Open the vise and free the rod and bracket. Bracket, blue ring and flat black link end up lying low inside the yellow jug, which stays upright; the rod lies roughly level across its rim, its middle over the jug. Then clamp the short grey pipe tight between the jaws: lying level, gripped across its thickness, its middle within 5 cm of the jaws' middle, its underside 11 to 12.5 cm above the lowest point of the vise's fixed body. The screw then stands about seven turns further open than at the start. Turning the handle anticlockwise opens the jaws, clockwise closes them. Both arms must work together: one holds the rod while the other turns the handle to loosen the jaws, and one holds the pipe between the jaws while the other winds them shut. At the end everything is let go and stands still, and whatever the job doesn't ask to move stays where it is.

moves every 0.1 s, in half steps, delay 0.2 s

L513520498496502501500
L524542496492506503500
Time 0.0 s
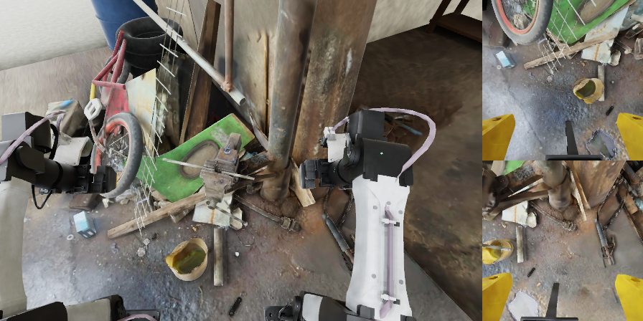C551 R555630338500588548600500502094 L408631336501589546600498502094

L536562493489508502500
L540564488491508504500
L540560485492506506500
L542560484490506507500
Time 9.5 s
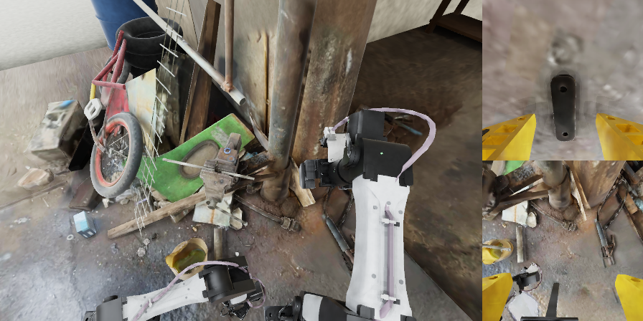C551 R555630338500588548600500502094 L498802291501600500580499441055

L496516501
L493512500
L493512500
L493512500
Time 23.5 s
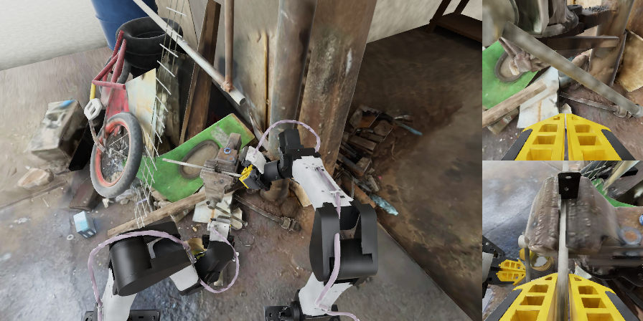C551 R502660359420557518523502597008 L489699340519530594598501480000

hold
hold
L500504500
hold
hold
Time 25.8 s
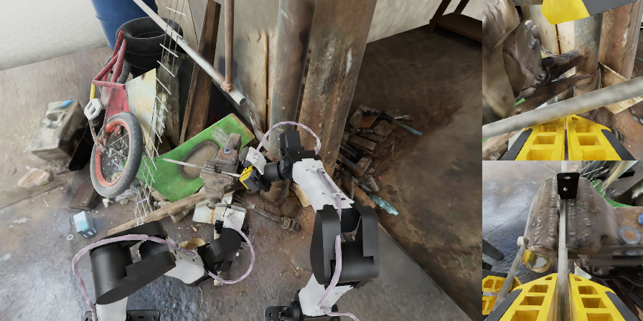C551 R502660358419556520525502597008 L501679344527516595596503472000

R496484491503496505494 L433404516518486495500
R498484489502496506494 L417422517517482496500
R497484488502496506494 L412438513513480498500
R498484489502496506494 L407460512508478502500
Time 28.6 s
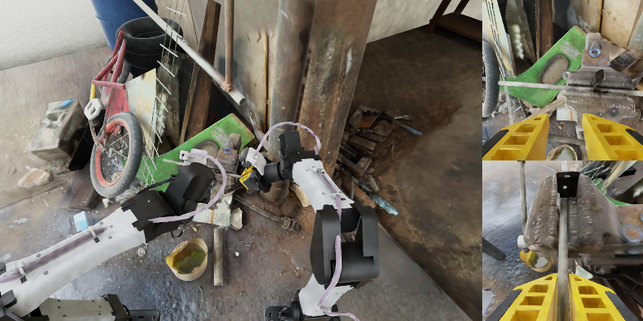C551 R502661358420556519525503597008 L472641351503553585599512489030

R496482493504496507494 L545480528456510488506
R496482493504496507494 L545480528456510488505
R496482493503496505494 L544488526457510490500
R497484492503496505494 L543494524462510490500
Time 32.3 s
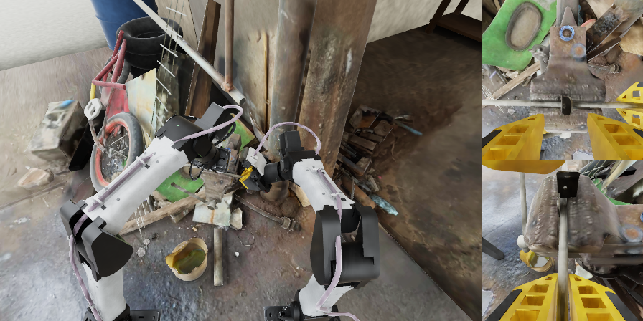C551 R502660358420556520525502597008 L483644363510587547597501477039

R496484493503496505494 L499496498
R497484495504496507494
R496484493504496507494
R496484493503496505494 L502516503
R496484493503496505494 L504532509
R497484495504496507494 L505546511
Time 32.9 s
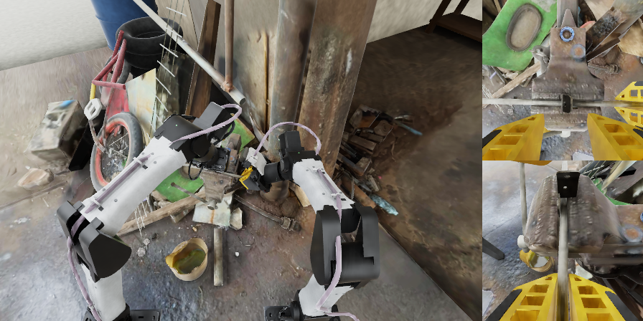C551 R502660358420556520525502597008 L483643363511587548597501477039

R497484495504496507494 L502550511
R496484493503496505494 L501540509
R496484493503496505494 L499532506
R497484495504496507494 L500526507
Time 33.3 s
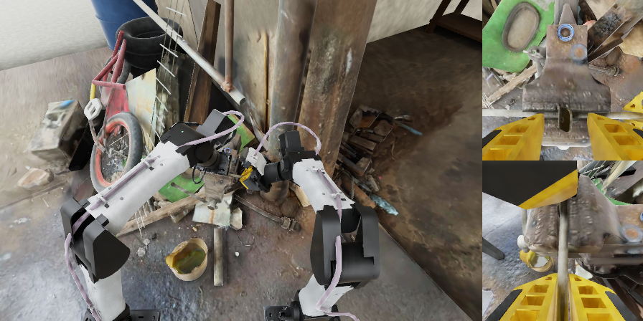C551 R502660358420556520525502597008 L484649365511587549597500477039

R497484495504496507494 L501526504
R496484493503496505494 L499516503
R496484493503496505494 L500508500
R496484493504496507494 L500508500
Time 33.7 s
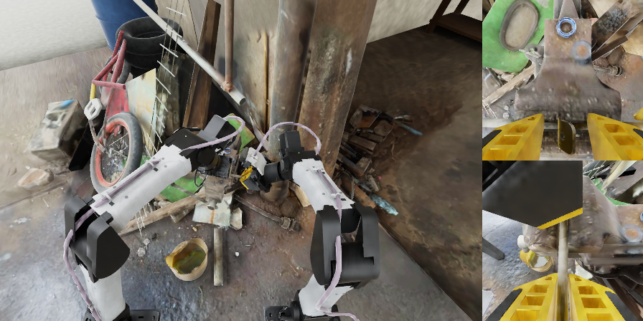C551 R502660358420556520525502597008 L484655366511587548597500477039

R496484493504496507494 L500508500
R496484493503496505494 L500508500
R496484493503496505494 L500508500
R497484495504496507494 L500508500498500501461
R497484495504496507494 L500508500498500501461
R496484493503496505494 L500508500498500501487
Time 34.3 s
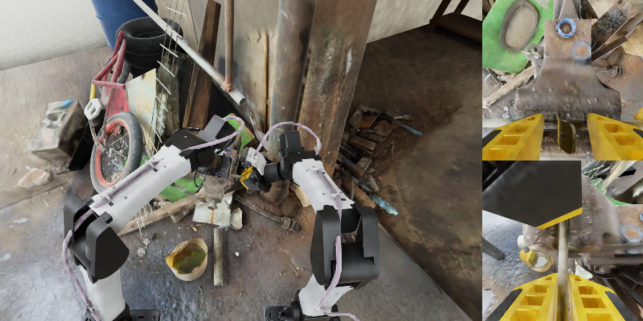C551 R502660358420556520525502597008 L484655366511587549597500477026

R496486493503496505494 L502508499498500501493
R494484494503496505494 L502508499497500499493
R494484494503496505494 L502508499497500499493
R494484494503496505494 L502508499
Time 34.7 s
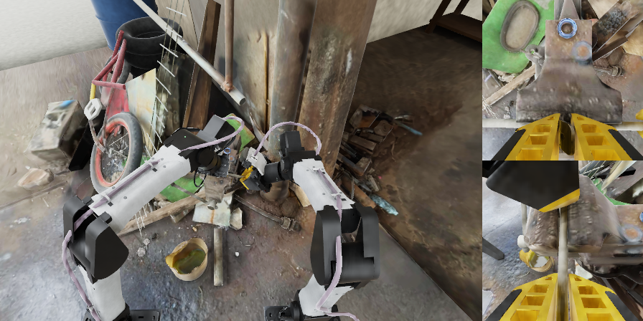C551 R502660358420556520525502597008 L484655366511586549597501476008

R496486493503496505494 L502508499
R494484494504496507494 L502508499
R494486494503496505494 L502508499
R501474497503496505494 L501486497
R506464498503496505494 L501462494
R510456501504496507494 L501436490
R509450506509496506494 L499412484
R504456507510494508494 L492416455505500497493
R503468508511496505494 L484428429507500496493
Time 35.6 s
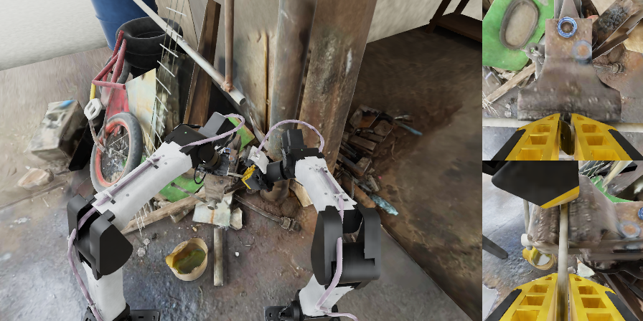C551 R504658357420557519526505596008 L484653366510588546597501476008

R503474519514498503494 L487446427510498493493
R504478521513502501494 L484476419505498497493
R504478521510502501494 L479498422502496499493
R504480521510502501494 L476512425
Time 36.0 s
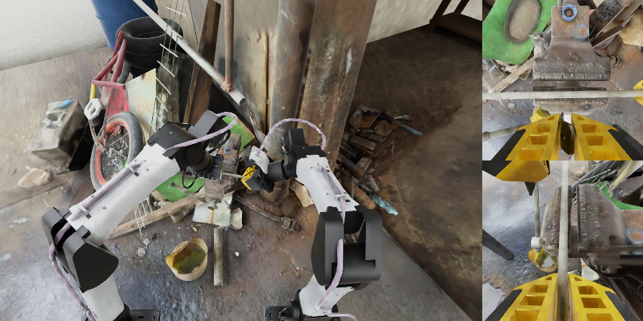C551 R503656355418555515522506597008 L480645355511589545597500475008

R504480521510502501494 L484502448
R506480523509504499494 L485508452502494499493
R506480523509504499494 L482522452502494499493
R506482523509504499494 L477540441498494501493
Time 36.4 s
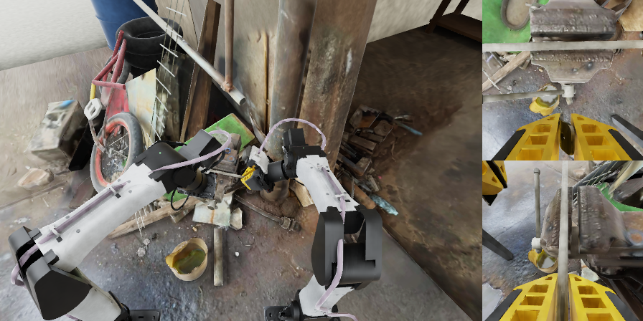C551 R503656355417554515521506597008 L476649343511590543597500476008

R506480523509504499494 L485524457
R506480523509504499494 L488526465500494500493
R506480523509504499494 L488538467500494500493
R506480523509504499494 L481556457497496502493
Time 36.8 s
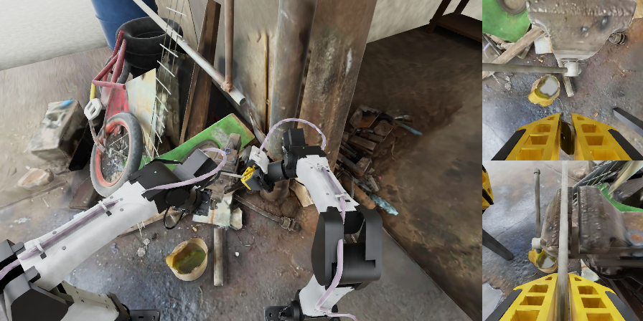C551 R503656355417554515521506597008 L473656334510591540597499477008

R507480524509504499494 L487538470
R505486518507504500494 L489538473498496501493
R506496513 L492546477499496498493
R507500510 L486564468494496499493
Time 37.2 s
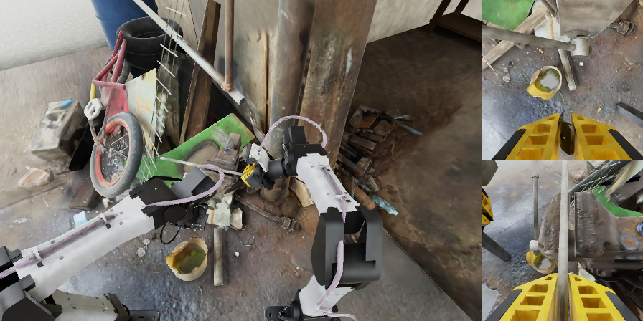C551 R503654356417554516521503598008 L470665329508593537598500479008

R506500508 L492544477
R506500508 L492546481494498499493
R506500508 L493552486496498498493
R506500508 L485568481493498500493
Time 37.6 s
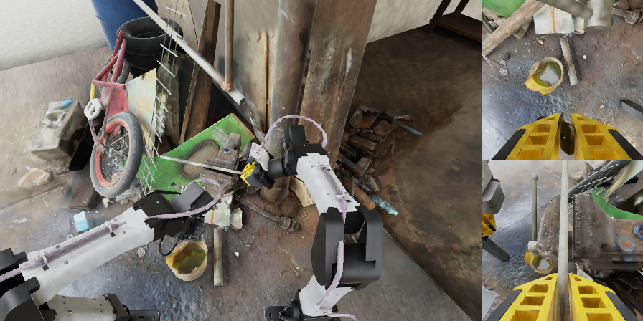C551 R503653356417553517521502598008 L467676325507594533598500480008

R506500508 L490548485
R506500506 L488548493494496499493
R506502506 L488558501494496499493
R505502504 L479578497491496501493
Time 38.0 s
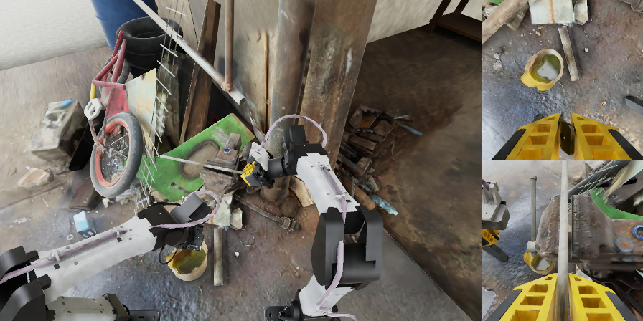C551 R503653357417553517522502598008 L465686322508595530598498480008

R502502503 L484562494491498504493
R502502503 L481564496489500505493
R504502502 L484568506492502503493
R504502502 L477584508491502504493
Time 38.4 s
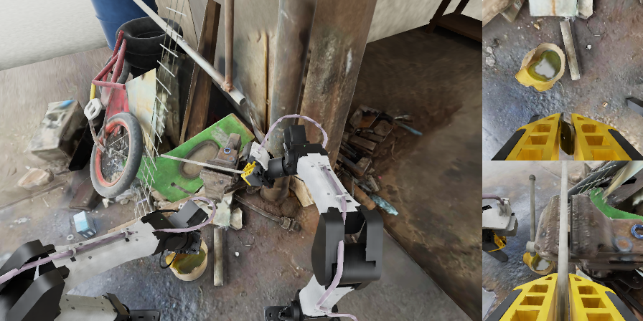C551 R503653357417553518522502597008 L462697321508596528599496483008

R504502502 L480564499489504505493
R504502502 L479562502489504505493
R504502502 L485566513491504501493
R504502502 L477582516489504502493
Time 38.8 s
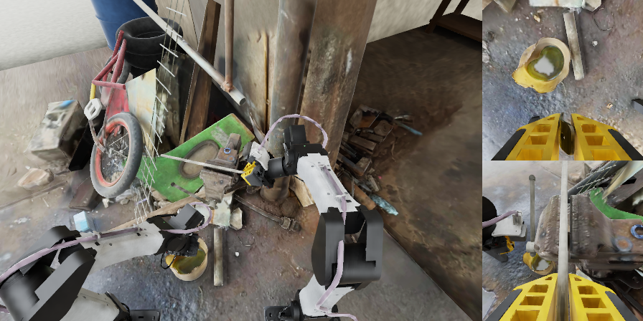C551 R503653357417553518522502597008 L459708323508597524599495485008

L478564503489504505493
L482562505489506505493
L485566517491506501493
L478582522489504502493
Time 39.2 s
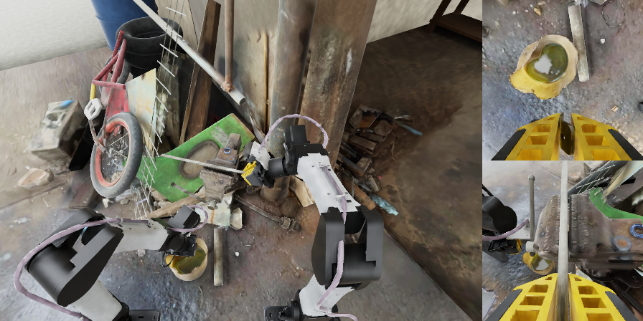C551 R503653357417553518523502597008 L456718325508597521599495486008

L482560512492504503493
L488554515494506502493
L494550523496506498493
L490558521493504500493
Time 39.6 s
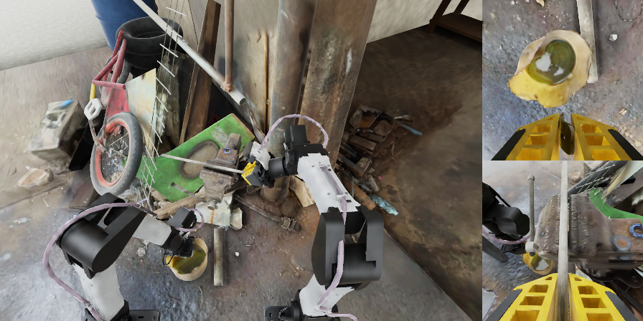C551 R503653357417553518523502597008 L452730328508598517599494486008

L496548527496504501493
L503536534
L508520530502506499493
L508518523
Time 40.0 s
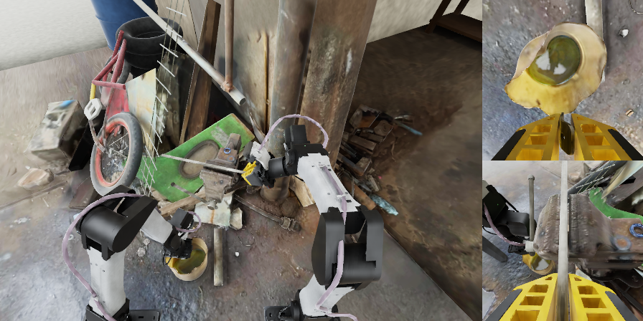C551 R503653357417553518523502597008 L449738328508599513599494487008

L509520521
L508524519
L507524517
L508522519
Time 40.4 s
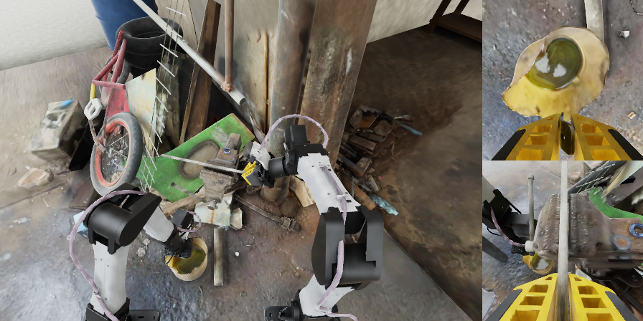C551 R503653357418553518523502597008 L449741329508599512599493485008

L509520521
L508518519
L508514519
L508510519
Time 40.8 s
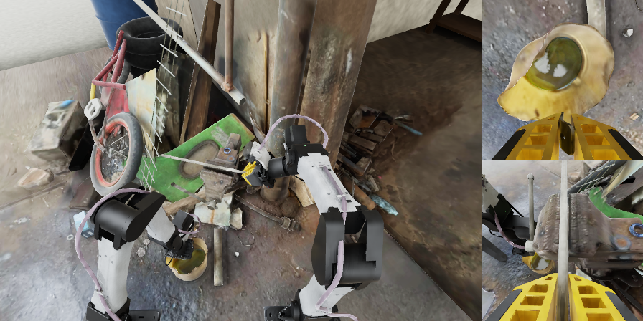C551 R503653357418554518523502597008 L449744329508599512599493485008

L509506521
L509506521
L508506519
L508506519
L508506519
L508506519
L508506519
L508506519
L504504514
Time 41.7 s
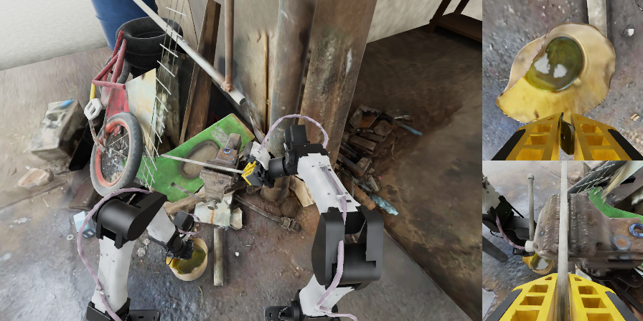C551 R503653357418554518523502597008 L449745330508599512599493485008

L502502506
hold
hold
hold
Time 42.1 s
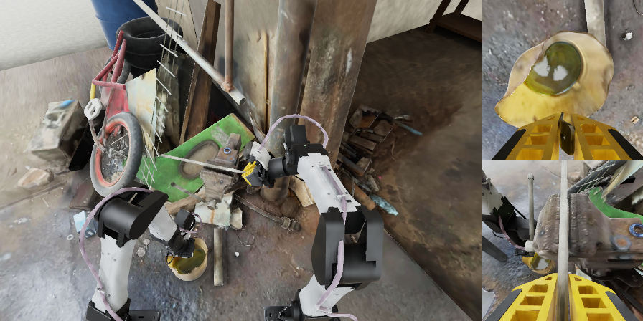C551 R503653357418553518523502597008 L450745331509599513599493484008

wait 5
L496522501499498503493
L490542499501494504493
L485566496499494506493
L481578493498492508493
L485554496498492508493
L489552498499492506493
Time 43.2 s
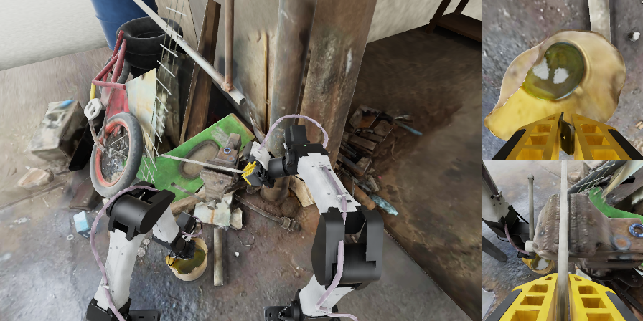C551 R503653357418553518523502597008 L450754332508599513599494484008

L494556506502494503493
L495568503501494502493
L490568492498494504493
L491554494499494503493
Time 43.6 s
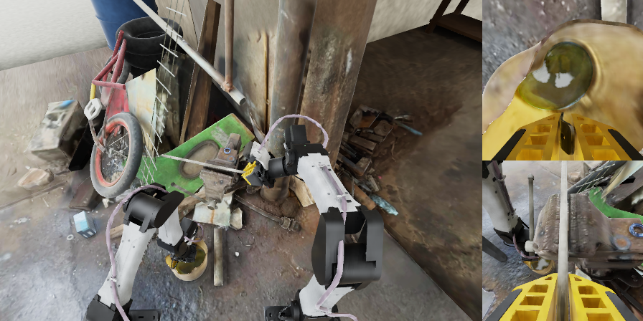C551 R503653357418553518523502597008 L449763332507599513599495485008

L494542499499494503493
L494522499501494502493
L496508501
L494502499501496502521
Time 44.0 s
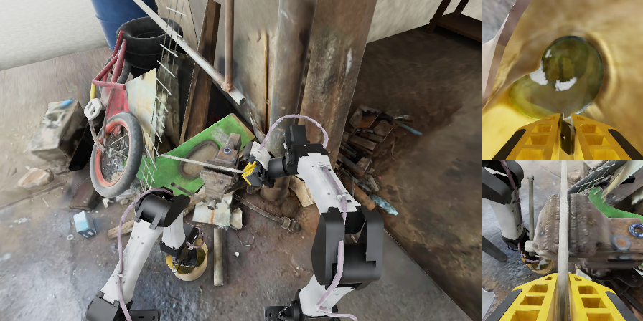C551 R503653357418553518523502597008 L449773331506599512599496486008

L493500497499496503521
L493500497499496503515
L493500497499494503500
L493500497499494503500
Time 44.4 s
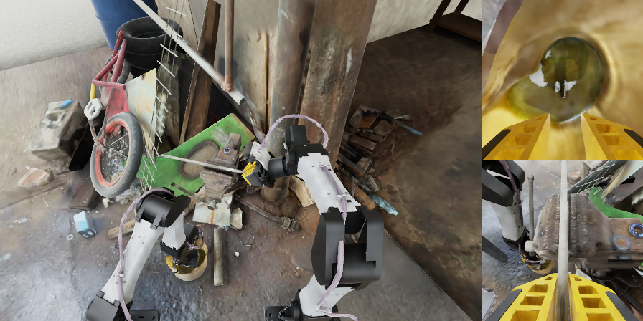C551 R503653357418553518523502597008 L449774332507599513599495486027

L492500496499494503500
L492500496
L492500496
L492476496
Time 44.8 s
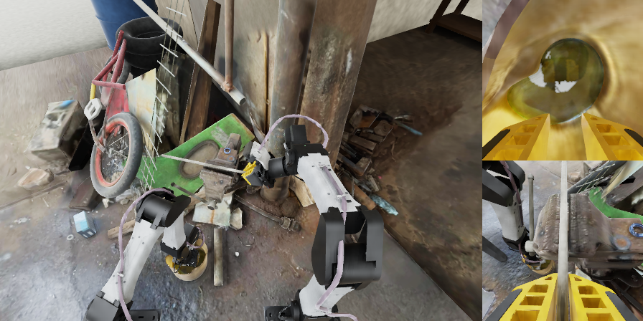C551 R503653357418553518523502597008 L449774332507599513599495486028

L492452496
L494408499
L502372513506496501500
L514354517513498498500
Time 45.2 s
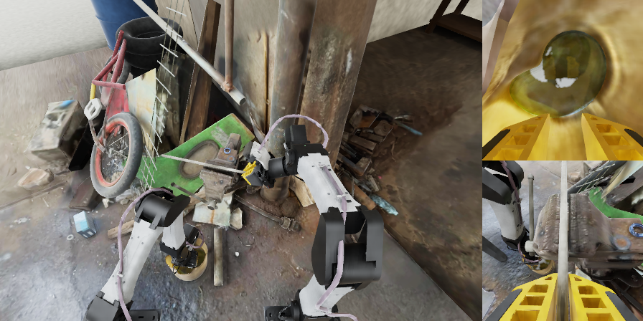C551 R503653357418553518523502597008 L448772329505599509599497487028

L522354507516500499500
L527362482514500500500
L535366469514502503500
L540368470516502502500
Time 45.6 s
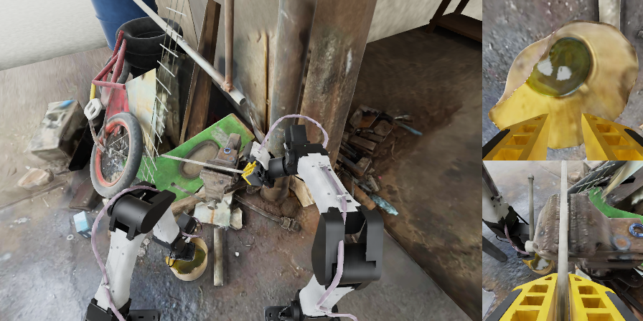C551 R503653357418553518523502597008 L449750330504599513599497487028

L541368475519502499500
L542370479522500500500
L539370479522500500500
L537370487522498500500
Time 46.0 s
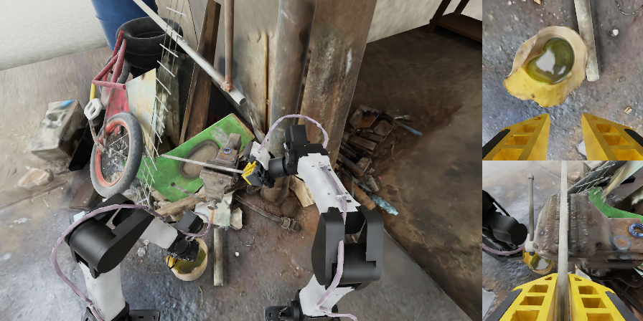C551 R503653357418553518523502597008 L456728325504598518598499482028

L543364503524498496500
L551356522528500491505
L551354529529500490505
L547354534528502491500
